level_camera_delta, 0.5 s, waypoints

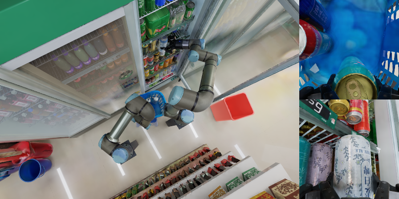R 101 1096 686, -92 34 20, -21 0 -98, 66. L -102 1792 216, -5 100 -4, 41 -1 -91, 66. Camera 2397, 0 98 21, 100 0 0

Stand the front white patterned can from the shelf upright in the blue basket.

R515498471500500500460 L500500500500500500514
